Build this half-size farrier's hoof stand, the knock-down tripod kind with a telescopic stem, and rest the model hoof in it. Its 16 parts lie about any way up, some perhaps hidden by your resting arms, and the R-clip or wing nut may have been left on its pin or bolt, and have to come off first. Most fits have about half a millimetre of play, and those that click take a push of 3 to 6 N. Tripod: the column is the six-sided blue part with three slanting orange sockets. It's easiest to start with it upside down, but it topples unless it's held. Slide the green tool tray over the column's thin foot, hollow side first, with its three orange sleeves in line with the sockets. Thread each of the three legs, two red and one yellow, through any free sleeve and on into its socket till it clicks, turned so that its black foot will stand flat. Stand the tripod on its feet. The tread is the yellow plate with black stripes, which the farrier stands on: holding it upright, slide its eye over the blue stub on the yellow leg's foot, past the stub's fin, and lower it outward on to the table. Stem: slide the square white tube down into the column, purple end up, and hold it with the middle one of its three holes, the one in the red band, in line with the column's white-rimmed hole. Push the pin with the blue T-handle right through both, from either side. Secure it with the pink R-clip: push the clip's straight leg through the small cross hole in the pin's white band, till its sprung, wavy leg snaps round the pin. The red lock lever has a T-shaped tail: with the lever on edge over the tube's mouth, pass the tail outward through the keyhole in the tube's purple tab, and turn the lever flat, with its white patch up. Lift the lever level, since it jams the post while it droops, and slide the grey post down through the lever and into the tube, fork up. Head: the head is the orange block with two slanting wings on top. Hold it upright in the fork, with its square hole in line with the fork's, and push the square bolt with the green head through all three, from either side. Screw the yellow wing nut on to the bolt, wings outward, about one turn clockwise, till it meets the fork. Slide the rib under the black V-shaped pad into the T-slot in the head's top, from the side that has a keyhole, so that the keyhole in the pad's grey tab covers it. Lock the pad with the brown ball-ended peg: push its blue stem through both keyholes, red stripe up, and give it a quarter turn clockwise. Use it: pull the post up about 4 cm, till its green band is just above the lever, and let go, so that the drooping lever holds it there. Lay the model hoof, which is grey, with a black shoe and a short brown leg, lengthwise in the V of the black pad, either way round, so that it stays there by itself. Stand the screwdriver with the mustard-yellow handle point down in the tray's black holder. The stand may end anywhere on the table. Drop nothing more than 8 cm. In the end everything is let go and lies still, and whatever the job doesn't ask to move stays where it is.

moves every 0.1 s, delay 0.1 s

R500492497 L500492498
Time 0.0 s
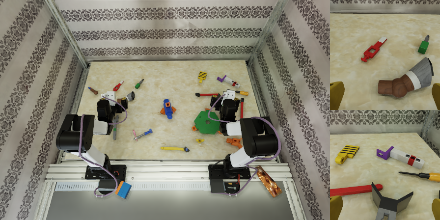C561 R579716391520534592598496480093 L425721393503539592600498498094

R500485495 L500484497
R499477495498499499500 L500469495499501501500
R498471496498498499500 L501455495
R496476502492494497500 L503460499495504503500
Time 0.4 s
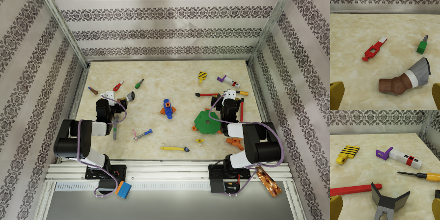C561 R579713389520535591598495480093 L425717391503539592600498498094

R495482509487491495500 L505472503490507505500
R492484508481486493500 L508486501482511508500
R492486503477484493500 L510492495476514509500
R490482492475481494500 L511485486475517509500
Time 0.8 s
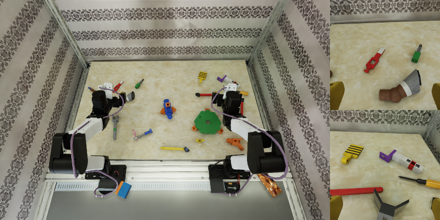C561 R578706392515544588599490488093 L427706393505546589600502493094

R489480483474480496500 L511477478476518508500
R488478471474479497500 L512474466476519507500
R487477462474479499500 L513474457475520506500
R485474451475478501500 L513472446475520504500
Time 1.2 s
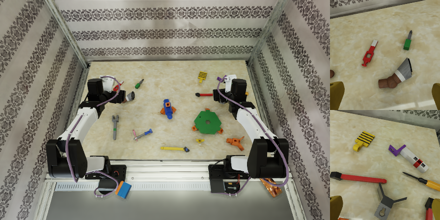C561 R576698390504562578599485507093 L429697390513563577597507478094

R484470444475478503500 L513470439475520503500
R483470440477480505500 L513473438478518501500
R482470438479481506500 L513476440480517500500
R484479446483485506500 L510487452484513499500
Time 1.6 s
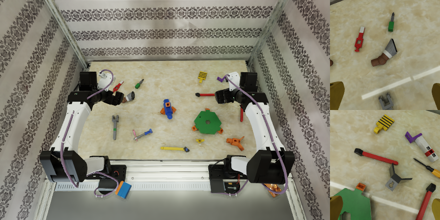C561 R573688378490576564596490527093 L432686377520577561592506462094

R486485454487488505500 L507492464488509498500
R489491468491492504500 L505496476493506498500
R492493479495494503500 L505494484497505498500
R495491488498496502500 L504491490500504498500
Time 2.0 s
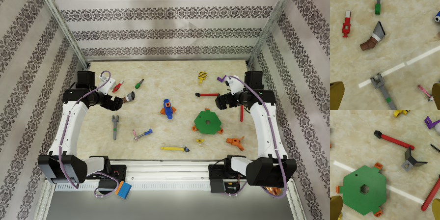C561 R570685367481583552593498537093 L433685369524583550589501455094

R497489493501497502500 L504489492501503498500
R497488495 L504489493501503498500
R497488496 L504489494501503498500
R497489496 L503490496502502498500
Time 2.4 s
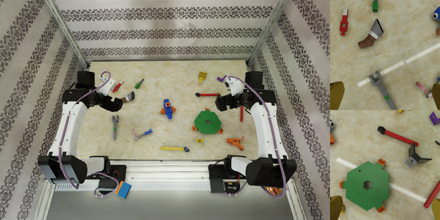C561 R570685366480584550592500538093 L433685368525584548589501454094

R498492497 L502493497
R499497498 L501497498
hold
hold
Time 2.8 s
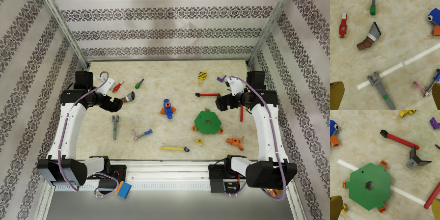C561 R569682365478583552592500540093 L434683366527583549588500453094

hold
hold
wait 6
R495504501499501501464
R490507500498502502464
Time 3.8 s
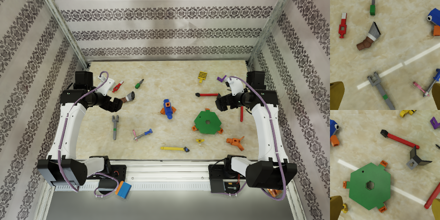C561 R569682365478583551592500540085 L434682366527583549588500453094

R474516500496505505481
R461525499494508508500
R449535499492512511500
R445537502492517513500
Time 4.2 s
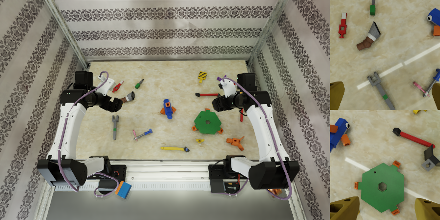C561 R559687363472584546591508541058 L434682366527583549588500453094

R442536506493520515500
R441536510493522515500
R440539513493523516500
R438540513493523516500
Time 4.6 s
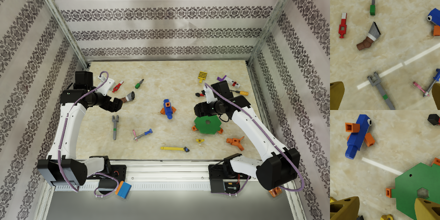C561 R538698360464585538592524532058 L434682366527583549588500453094

R438539512493523516500
R438535513494522517500
R447529514496520515500
R457525513497518513500
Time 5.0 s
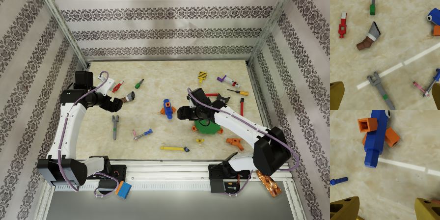C561 R519710359458585533591539515058 L434683366527583549588500453094

R473515513500515509500
R485510511501512506500
R494508509502509503500
R498509506502506500500
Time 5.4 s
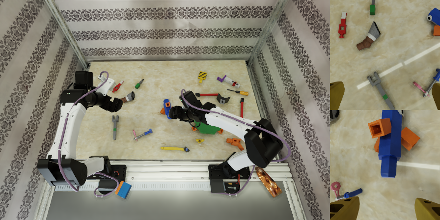C561 R510713361454581536588548505058 L434683366527583549588500453094

R500511504501505499500
R501512503501504498500
R501512503501504498500
R501512502501503498500
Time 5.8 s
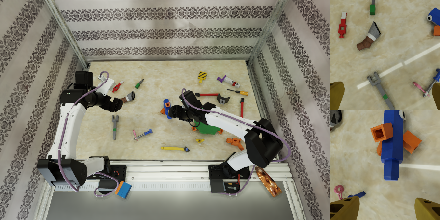C561 R509713362453580537587549504058 L434683366527583549588500453094

R501510502501503498500
R501505502
R500501502
hold
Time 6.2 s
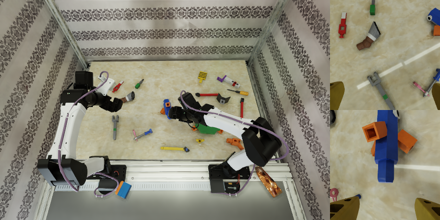C561 R510716363456581539588547502058 L434683366527583549588500453094

hold
hold
hold
R496507501
R491513503
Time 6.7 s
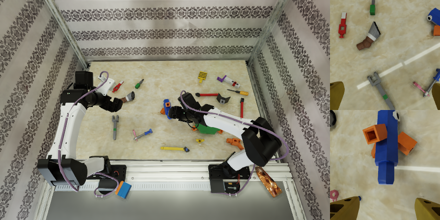C561 R510716363456581540588547501058 L434683366527583549588500453094

R487520506
R485522508
R487517510
R489512510
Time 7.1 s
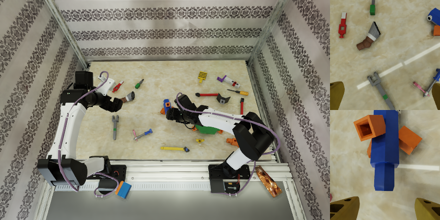C561 R506723364457582538589546501058 L434683366527583549588500453094

R490508511502501503500
R490507510502500503500
R490507509
R493504507
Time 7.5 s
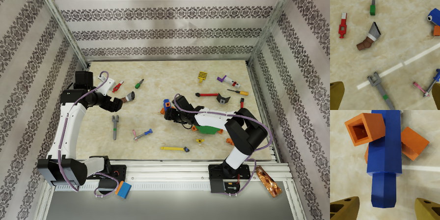C561 R504727366456581538588547501058 L434683366527583549588500453094

R493502506
R493501506
R492503507
R492503506
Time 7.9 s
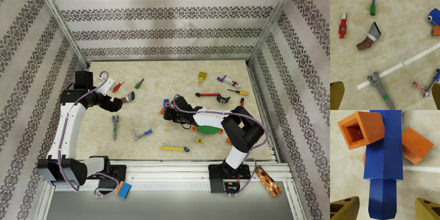C561 R503730367456581539588547501058 L434683366527583549588500453094

R492501506
R492498507
R493496507
R493494506
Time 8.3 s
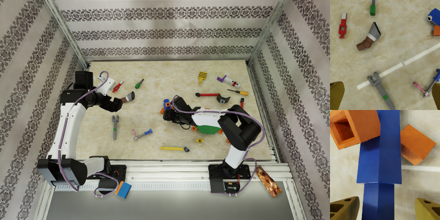C561 R502732368457582538588547501058 L434683366527583549588500453094

R494493506
R494493506
R494493506
R495494504
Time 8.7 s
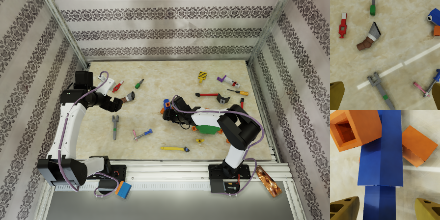C561 R502732368456581539588547501058 L434683366527583549588500453094

R498497502
hold
hold
hold
R500500500500500500460
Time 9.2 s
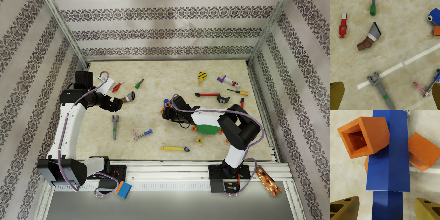C561 R501731369455580539588548502058 L434683366527583549588500453094

R500500500500500500460
R500500500500500500462
R500500500500500500475
R500500500500500500475
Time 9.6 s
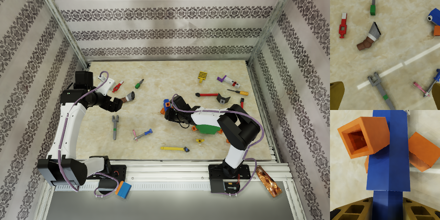C561 R501731369455580539588548502026 L434683366527583549588500453094

R500500500500500500475
R500493500
R500485500
R500478499
R500471499
R501473499
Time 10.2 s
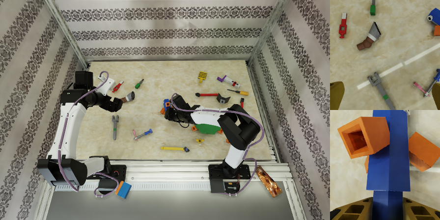C561 R501730369457582538588547501026 L434683366527583549588500453094

R500475499
R500479499
R500481500
R499481501502500503490
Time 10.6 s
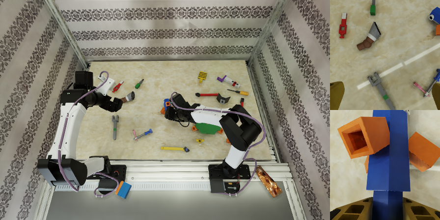C561 R501728369457583537589546500026 L434683366527583549588500453094

R498480501503500503490
R498482502503500503490
R498487502502500502490
R499495500
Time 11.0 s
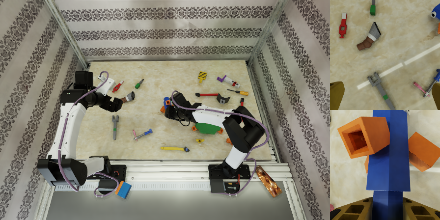C561 R501724369456581539588548501026 L434683367527583549588500453094

hold
R501503498
R501503499
R500502499
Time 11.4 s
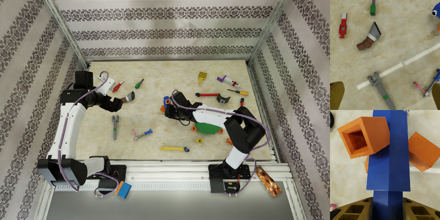C561 R501723369456581539588548501026 L434683366527583549588500453094

hold
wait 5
R498500497502497501490 L502501498498500497479
R497498495503495502490 L504502496496501494479
R492493488508487506490 L510503490490501486489
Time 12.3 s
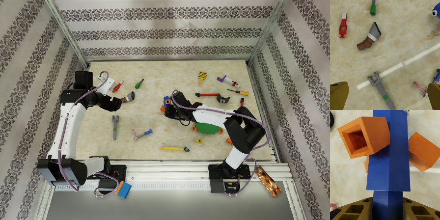C561 R501723369456581539588548501026 L433683367527583549588500453079

R488487482513480509490 L517503484485502479500
R481479476519472513490 L526504475479504470500
R474472475524466516490 L531505467474504463500
R470467474527463519490 L535505462471504459500
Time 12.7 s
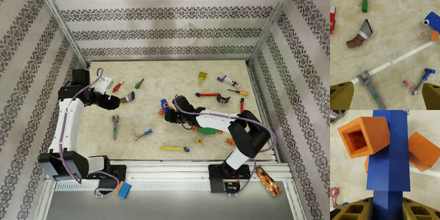C561 R499722362445575536584552519026 L435684366539582541587482454073

R469465473528461520490 L538502460470504457500
R469463472529460521490 L540499459470505455500
R469462470530459522490 L540498458470505455500
R470461468530459522490 L537499459471505458500
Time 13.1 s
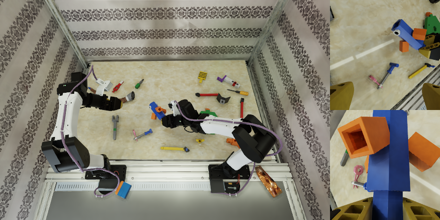C561 R493716354424559527563556554026 L441686360566572522574444462073

R472461466530459522490 L533496461473504461500
R476465468527464520490 L526492469479502469500
R480472471524469518490 L520489475484500475500
R487482478518477513490 L515488481488499482500
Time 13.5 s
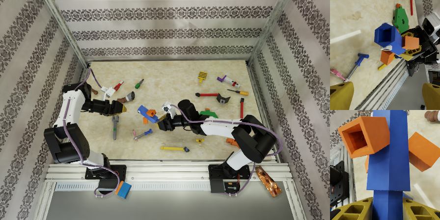C561 R486707346409541510531549581026 L448689353584554506554420473073

R492490484513484510490 L512489484490499486500
R496497490508489506490 L510491486490499488500
R497501492506492504490 L509493486490499489500
R498504494504494503490 L509493486490499490500
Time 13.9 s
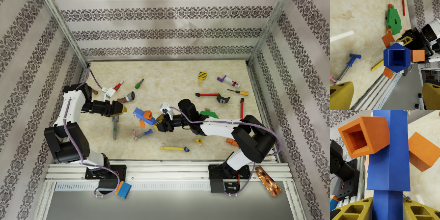C561 R483702343406533502517542589026 L449687351587549505549417473073

R498504495503495503490 L507494488491499492500
R498504495503495503490 L505494491493499494500
R499504496503496502490 L504495493494499496500
R500502497502497502490 L502498495496499498500
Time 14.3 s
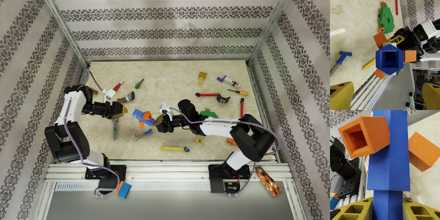C561 R483703342405532500513541590026 L451686349590544503543413478073

L501499497497500499500
L500499498
L500500498
R501501501
